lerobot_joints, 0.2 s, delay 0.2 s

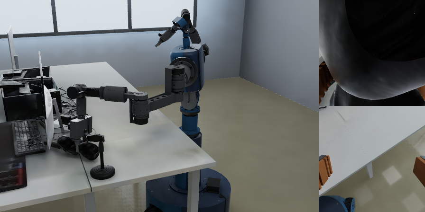R joints -105 6 115 -81 112 23, 326 -490 380, 71 1 -70, -1 -100 -3, 68. L joints -6 30 -61 98 -89 7, 453 602 50, 2 14 -99, 12 98 14, 54. Base. Head 24 41. Camera -267 1974 818, 22 -91 -34, -97 -23 0
{"right_j1.pos": -105.3, "right_j2.pos": 5.8, "right_j3.pos": 115.2, "right_j4.pos": -81.0, "right_j5.pos": 112.0, "right_j6.pos": 23.0, "right_grip.pos": 100, "left_j1.pos": -5.9, "left_j2.pos": 29.5, "left_j3.pos": -60.6, "left_j4.pos": 98.0, "left_j5.pos": -88.9, "left_j6.pos": 6.9, "left_grip.pos": 80, "forward.pos": 0.0, "left.pos": 0.0, "turn_left.pos": 0.0, "pan.pos": 24.1, "tilt.pos": 40.9}

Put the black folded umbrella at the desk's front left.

{"right_j1.pos": -105.3, "right_j2.pos": 5.8, "right_j3.pos": 115.2, "right_j4.pos": -81.0, "right_j5.pos": 112.0, "right_j6.pos": 23.0, "right_grip.pos": 100, "left_j1.pos": -7.5, "left_j2.pos": 25.6, "left_j3.pos": -68.3, "left_j4.pos": 98.1, "left_j5.pos": -91.1, "left_j6.pos": 3.5, "left_grip.pos": 19, "forward.pos": 0.0, "left.pos": 0.0, "turn_left.pos": 0.0, "pan.pos": 23.9, "tilt.pos": 40.9}
